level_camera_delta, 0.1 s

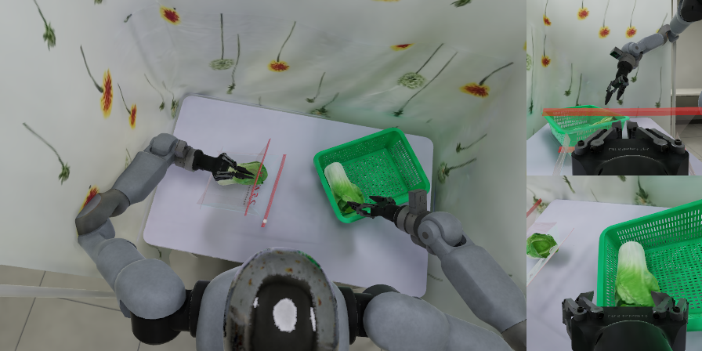R 314 1124 304, -45 75 48, 89 34 30, 88. L -30 1097 374, 96 -2 -29, -29 0 -96, 9. Camera 1280, 1 95 32, 100 -1 0

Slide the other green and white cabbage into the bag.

R496508511502501503501 L500500500500500500491
